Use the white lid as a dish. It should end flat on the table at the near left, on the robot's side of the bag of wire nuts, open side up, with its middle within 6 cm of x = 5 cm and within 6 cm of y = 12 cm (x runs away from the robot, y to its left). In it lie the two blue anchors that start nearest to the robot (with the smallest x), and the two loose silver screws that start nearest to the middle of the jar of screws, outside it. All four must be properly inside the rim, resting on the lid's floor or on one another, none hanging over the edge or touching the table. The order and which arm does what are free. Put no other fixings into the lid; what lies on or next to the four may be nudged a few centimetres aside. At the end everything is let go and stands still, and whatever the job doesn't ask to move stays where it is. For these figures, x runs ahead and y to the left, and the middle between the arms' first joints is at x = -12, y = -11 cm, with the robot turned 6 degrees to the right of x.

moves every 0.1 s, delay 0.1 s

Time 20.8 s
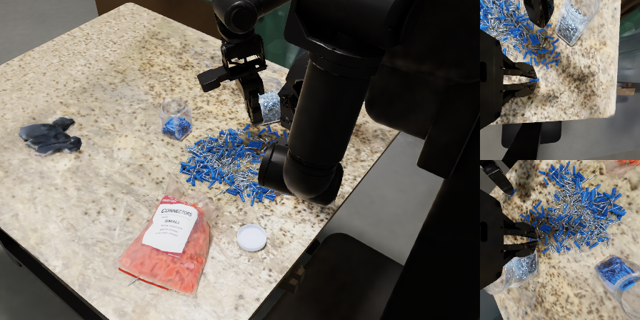C544 R509713502514599504468500595007e553600514 L539711470515596522583500445006e525637381

Re496493501 L486493470497494501500
Re495492502 L487495468496494501500
R498499506 L487497467495494502500e505498480
L486498468495493502500e510498479
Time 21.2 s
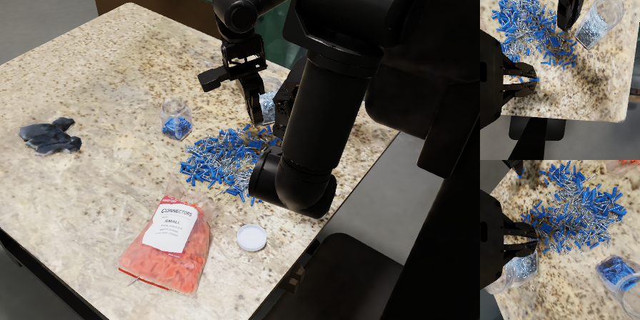C544 R509713503514599505468500595007e552599514 L532708457510598518588500452006e522636374

R500501497 L493500477497495500500
R500501498 L489501477497494501500
L484501472496493502500
L482501467495492502500e512496479
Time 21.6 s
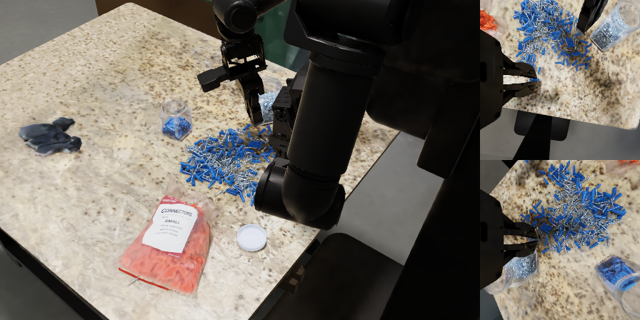C544 R509713502514599504468500595007e552598514 L527708446507599513591499459006e525635367

Re496493502 L488500478497494501500e519498484
Re496493502 L492503475496494500500
R499499505 L486502471496493501500
L482502467495492502500e513494480
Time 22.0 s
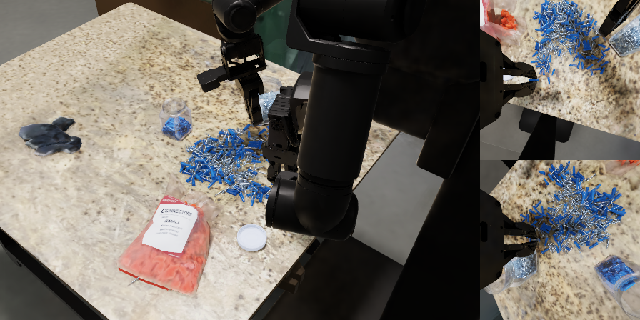C544 R509713503514599505468500595007e551597514 L522708436504600508595499467006e529634361

R502500498 L488501477497495501500e519496486
R502500499 L491505476497495500500
L486506470496494501500
L483506466496493502500e516492482
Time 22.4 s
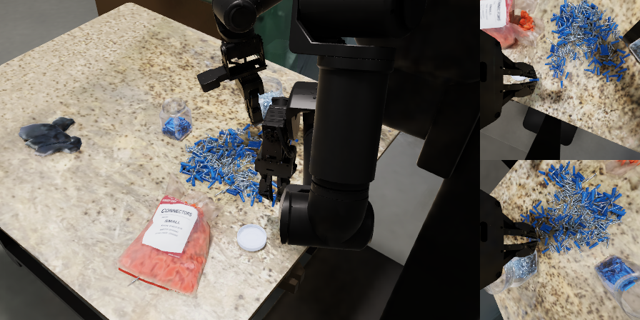C544 R509713502514599505468500595007e551597514 L517710425501600503597500474006e533631355

L488504477497495501500e522495488
L492510477498496500500
L488517474499497500500
Re497495500 L489514476
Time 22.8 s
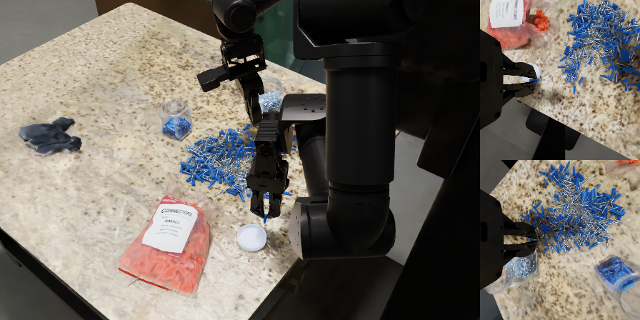C544 R509713502514599504468500595007e551597514 L512714416500600501598500479006e538629349

Re497494500 L491512484e512496494
R499499503 L494513490e513498497
R502496488499500502500 L498510491499498500514
R507493476497500503500 L498504495499499500509
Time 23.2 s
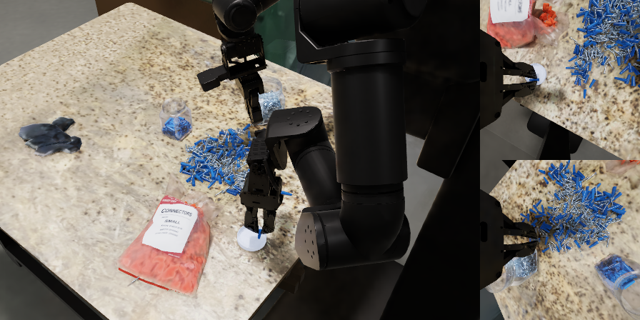C544 R509711500512599505467499595007e553597517 L510718411500600500598500480012e540627346

R512494468494500504500 L499501499500500500506
R514495466494500505500
R514495466494500505500
R515497464494499505500 L498493497
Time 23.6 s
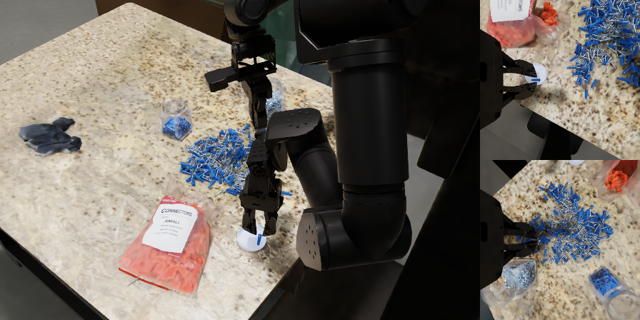C544 R512708489504600499466503594007e559599521 L509718411500600500598500479015e540627346

R515498463493499506500 L498485496
R517498461492499506500 L497482496
R515500475495500503500 L499488498
R515501474495500503500 L496489491500500500519
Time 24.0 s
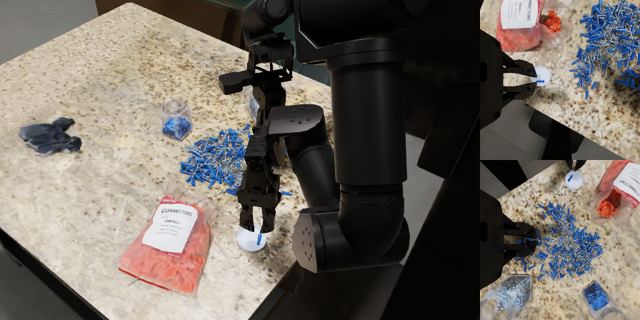C544 R515707475494599491464507593007e569604525 L508712409499600500598501480017e539624342

R514501467494500506500 L492485482500500500519e500489484
R518502461493499506500 L486482477500500500514e499486480
R516502473495499503500 L491488484500500500506
R515502473494499503500 L489491482
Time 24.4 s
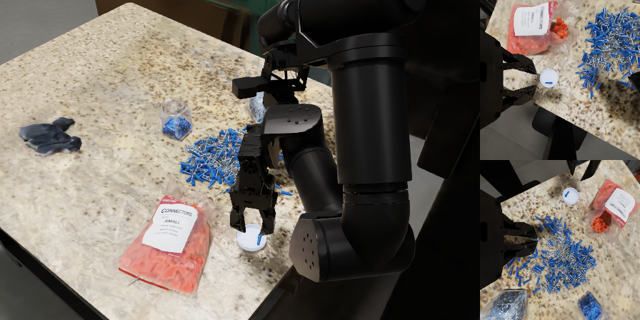C544 R518706464486598484462509592007e575607526 L504707403499600500598501480033e538620337

R514502467493500505500 L487491477
R519503460492499505500 L480489471
R517503472495499502500 L487492480
R513503471495499502500e511512493 L487492480
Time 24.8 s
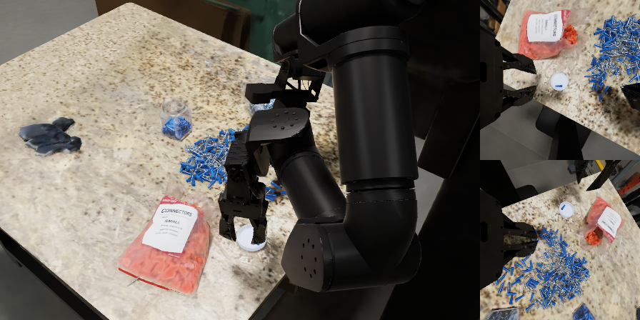C544 R521706453477595477460512591007e580611525 L499704394500600500598501480034e536614330

R505502464494499505500e512515490 L486490477
R508502456492499505500 L481487471
R508502468494499502500 L488491480
R504502470494499502500 L494495491
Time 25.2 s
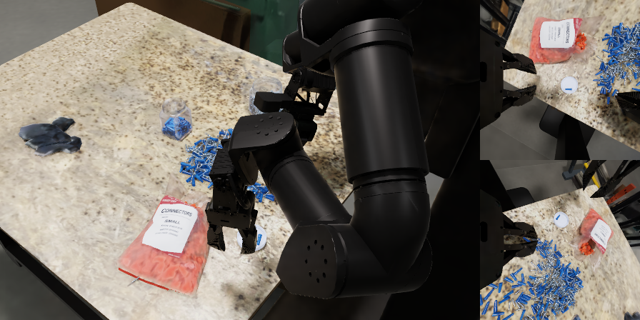C544 R520707442469591471458515590007e583616522 L494700385500600500598501480034e536608325

R493502466493499505500 L499498498
R494503460493498504500 L498498499
R499503472496499502500 L499498499
R496505473496499502500 L499498499
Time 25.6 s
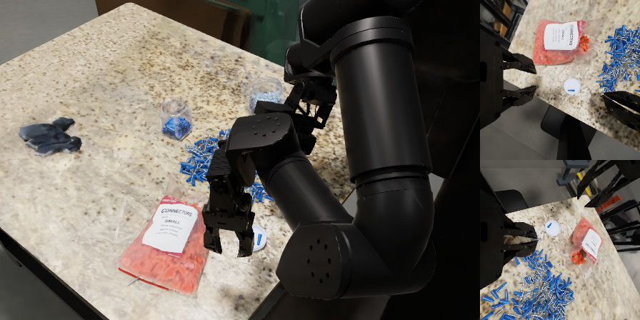C544 R514706431462585465456517588007e582619517 L493699385499600500598501480034e536606323

R489508470495499503500 L499498498
R487509465494499503500e495513477 L499498498
R495507475496499502500e499510483 L499498499
R496512476497500499500 L499498499
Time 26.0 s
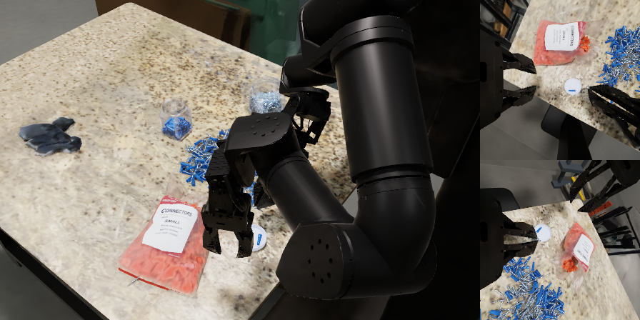C544 R508709422457581460454518587007e580623510 L493698384499600500598501480034e536606323

R491520474 L499497498
R494516477 L499498499
R500513483 L499498499
R501514488 L498497498
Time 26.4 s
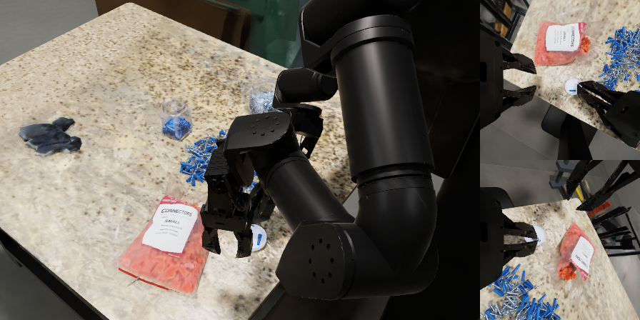C544 R503715416457581460454519587007e577625503 L492698383499600500598501480034e536605322

R503510490499499499514 L498496497
R505505493499499499508e503504494 L498496497
R506502495499499499505e504503496 L499496498
R507502495 L498497498
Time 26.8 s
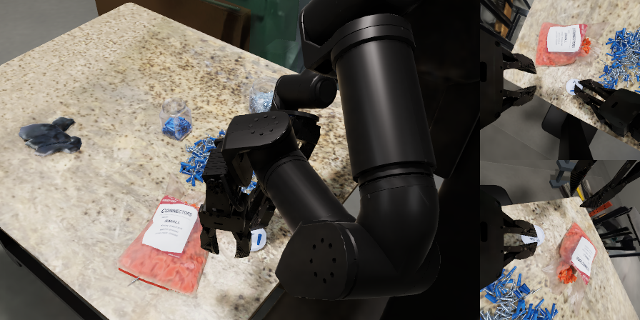C544 R502717414457581460454519587015e577626500 L492696382499600500598501480034e536604322

R508491496 L498497497
R508481498 L498496497
R512477504500500500540 L499497498
R516479508500500500540 L499498498
